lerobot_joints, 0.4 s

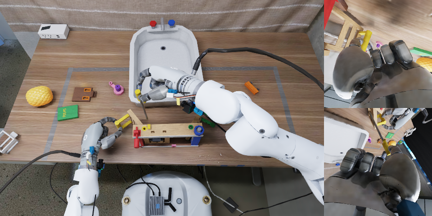R joints -12 -45 -45 -139 11 -58 21, 483 81 308, -12 62 -77, -99 -8 9, 14, tips -45 -150 231, -44 -170 231, -20 -142 134, 1 -143 131, 21 -149 123. L joints 87 2 -3 -120 45 5 -6, 479 186 71, 46 -56 -69, 78 62 2, 15, tips -62 153 217, -62 178 218, -32 149 122, -11 150 120, 9 156 112. Camera 158 9 845, 46 1 -89, -1 -100 -1
{"right_j1.pos": -11.7, "right_j2.pos": -44.9, "right_j3.pos": -45.0, "right_j4.pos": -139.4, "right_j5.pos": 11.4, "right_j6.pos": -58.3, "right_j7.pos": 21.5, "right_grip.pos": 15, "right_thumb_x.pos": -45.3, "right_thumb_y.pos": -150.0, "right_thumb_z.pos": 230.7, "right_index_x.pos": -43.9, "right_index_y.pos": -170.5, "right_index_z.pos": 230.7, "right_middle_x.pos": -19.9, "right_middle_y.pos": -142.2, "right_middle_z.pos": 134.3, "right_ring_x.pos": 1.1, "right_ring_y.pos": -143.1, "right_ring_z.pos": 130.9, "right_little_x.pos": 20.8, "right_little_y.pos": -148.5, "right_little_z.pos": 123.4, "left_j1.pos": 86.8, "left_j2.pos": 2.5, "left_j3.pos": -3.5, "left_j4.pos": -120.4, "left_j5.pos": 45.0, "left_j6.pos": 4.8, "left_j7.pos": -6.1, "left_grip.pos": 16, "left_thumb_x.pos": -62.4, "left_thumb_y.pos": 153.0, "left_thumb_z.pos": 216.8, "left_index_x.pos": -62.3, "left_index_y.pos": 177.7, "left_index_z.pos": 217.9, "left_middle_x.pos": -31.7, "left_middle_y.pos": 149.1, "left_middle_z.pos": 122.3, "left_ring_x.pos": -10.6, "left_ring_y.pos": 150.5, "left_ring_z.pos": 119.6, "left_little_x.pos": 9.0, "left_little_y.pos": 156.4, "left_little_z.pos": 112.4}

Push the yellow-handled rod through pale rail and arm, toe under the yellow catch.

{"right_j1.pos": -19.5, "right_j2.pos": -47.3, "right_j3.pos": -41.2, "right_j4.pos": -147.0, "right_j5.pos": 11.0, "right_j6.pos": -58.2, "right_j7.pos": 16.0, "right_grip.pos": 0, "right_thumb_x.pos": -45.9, "right_thumb_y.pos": -149.1, "right_thumb_z.pos": 231.1, "right_index_x.pos": -44.0, "right_index_y.pos": -170.7, "right_index_z.pos": 230.8, "right_middle_x.pos": -19.9, "right_middle_y.pos": -142.2, "right_middle_z.pos": 134.2, "right_ring_x.pos": 1.1, "right_ring_y.pos": -143.1, "right_ring_z.pos": 130.9, "right_little_x.pos": 20.8, "right_little_y.pos": -148.5, "right_little_z.pos": 123.4, "left_j1.pos": 86.8, "left_j2.pos": 2.5, "left_j3.pos": -3.5, "left_j4.pos": -120.4, "left_j5.pos": 45.0, "left_j6.pos": 4.8, "left_j7.pos": -6.1, "left_grip.pos": 0, "left_thumb_x.pos": -62.4, "left_thumb_y.pos": 152.9, "left_thumb_z.pos": 216.8, "left_index_x.pos": -62.5, "left_index_y.pos": 178.1, "left_index_z.pos": 218.0, "left_middle_x.pos": -31.7, "left_middle_y.pos": 149.1, "left_middle_z.pos": 122.3, "left_ring_x.pos": -10.6, "left_ring_y.pos": 150.5, "left_ring_z.pos": 119.6, "left_little_x.pos": 9.0, "left_little_y.pos": 156.4, "left_little_z.pos": 112.4}
